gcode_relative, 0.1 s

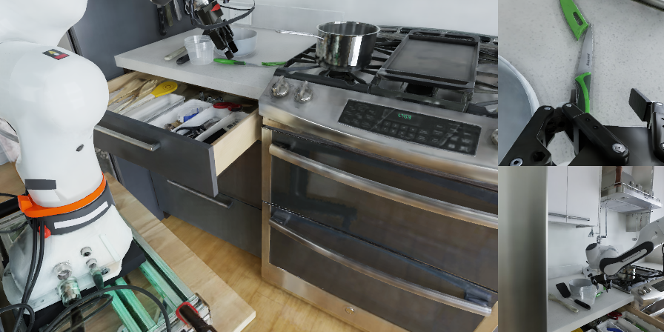R 637 307 45, 29 -38 -88, -80 -61 0, 68. Camera -61 -520 369, 55 59 -59, 73 -69 -2

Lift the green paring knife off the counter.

G91 G1 X0.2 Y-0.4 Z-1.0 A0.0 B0.0 C0.0 S67.8
